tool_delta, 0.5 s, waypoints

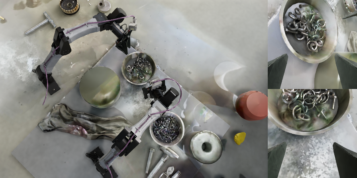R 107 1144 289, -38 43 82, 91 -1 42, 87. L -27 1099 509, 70 46 -54, -17 -63 -76, 87. Camera 1242, 1 97 23, 100 -1 0

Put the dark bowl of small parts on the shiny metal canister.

R500500507504503502500 L492489501504498501500
